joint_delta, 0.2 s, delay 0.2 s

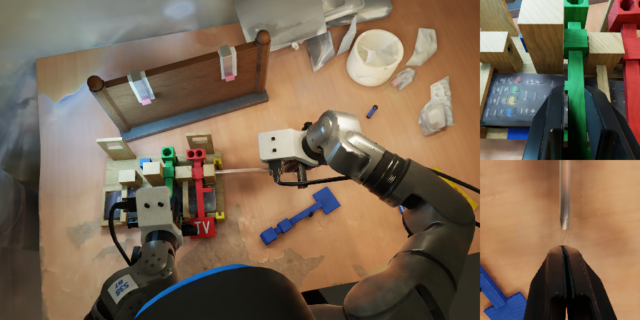R joints -34 -58 26 -10 4 48 67, 255 -184 41, 9 33 -94, 94 -35 -3, 0. L joints -29 38 -38 -31 -69 43 57, 284 41 56, 75 -26 -60, -33 -95 0, 14. Camera 90 -14 687, 32 -14 -94, -40 -92 0

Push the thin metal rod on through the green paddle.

L510496485515533480479486
